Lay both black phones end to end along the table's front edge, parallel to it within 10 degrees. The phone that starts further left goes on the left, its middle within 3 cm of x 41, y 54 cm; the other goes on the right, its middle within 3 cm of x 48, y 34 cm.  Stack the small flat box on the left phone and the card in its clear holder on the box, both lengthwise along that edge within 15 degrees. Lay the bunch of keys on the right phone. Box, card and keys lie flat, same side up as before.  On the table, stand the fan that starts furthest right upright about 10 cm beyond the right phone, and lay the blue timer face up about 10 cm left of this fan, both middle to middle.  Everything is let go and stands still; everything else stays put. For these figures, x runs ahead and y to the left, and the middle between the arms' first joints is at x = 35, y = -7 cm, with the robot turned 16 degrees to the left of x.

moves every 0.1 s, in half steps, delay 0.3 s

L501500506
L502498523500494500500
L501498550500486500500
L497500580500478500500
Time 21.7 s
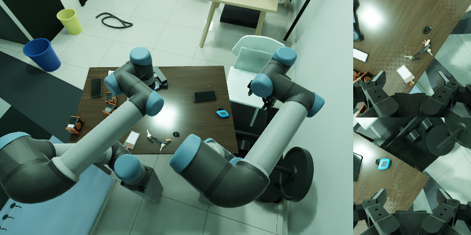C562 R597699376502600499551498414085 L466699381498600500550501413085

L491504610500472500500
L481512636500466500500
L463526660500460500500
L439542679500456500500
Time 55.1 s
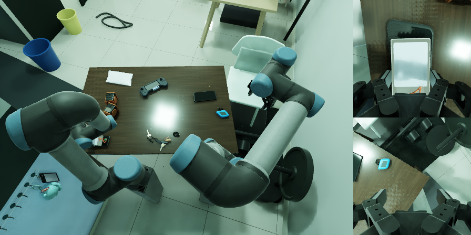C562 R597699376502600499551498414085 L363789366500600500503500600064

L502500499500500500515
L502474499500500500515
L500450500500502500509
L519412509501518502506
L537396518501532502506
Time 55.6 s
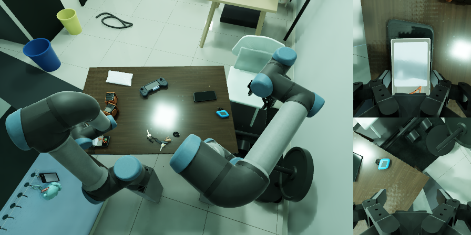C562 R597699376502600499551498414085 L364789365501600500503500600079

L567394531501544502506
L583410537500544500500
L561448527500528500500
L525478511502512499500
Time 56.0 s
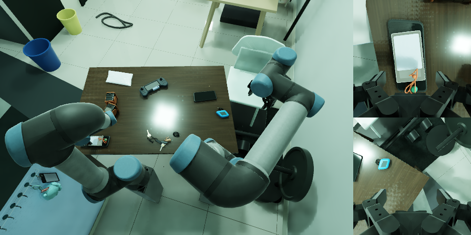C562 R597699376502600499551498414085 L370772368500600500518500598085

hold
hold
hold
hold
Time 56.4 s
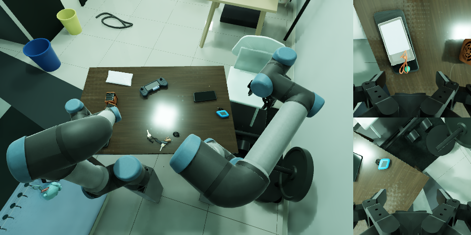C562 R597699376502600499551498414085 L377765371500600500531500595085

L503500507501504502500
L509498533499516503500
L522498571500534504500
L538498612501552506500
L562500645501570508500
L588500675501584508500
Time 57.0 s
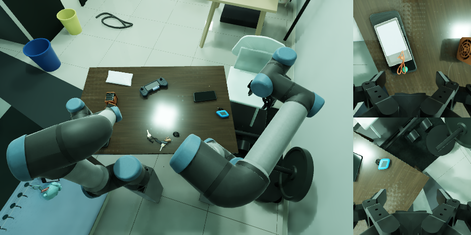C562 R597699376502600499551498414085 L379765376499600500539500592085

L624504694500596511500
L661508704501604513500
L702514703502612514500
L741520691502616514500
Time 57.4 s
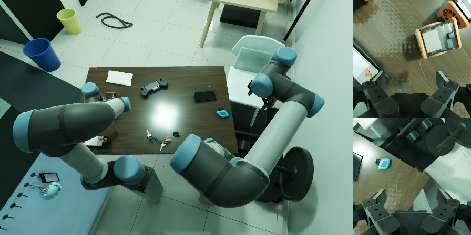C562 R597699376502600499551498414085 L393765406495600502578503562085

L665516616501576508500
L686520600502576510500
L729526593503588512500
L706522582502576510500
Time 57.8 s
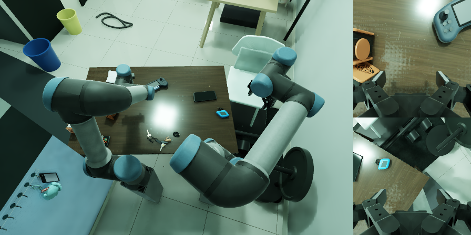C562 R597699376502600499551498414085 L431768439490599509599510500085

L712526555502574510500
L744530539503582512500
L718528530503574512500
L707530507502568510500
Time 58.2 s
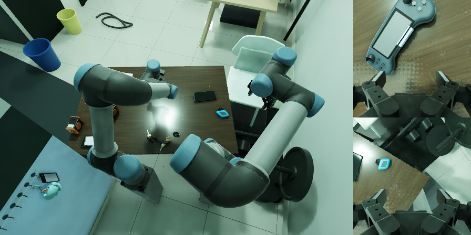C562 R597699376502600499551498414085 L463772451489598515590516459085

L723534489505572511500
L791544469506592513500
L751540452506578513500
L704534447505564511500
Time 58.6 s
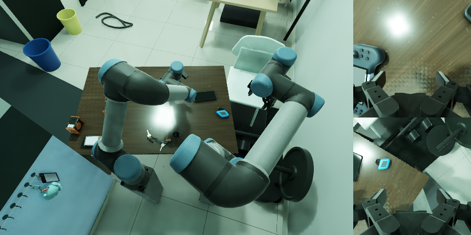C562 R597699376502600499551498414085 L508778455492597522556523420085

L649528452504546509500
L591518468502528505500
L542510485501512502500
L512504497
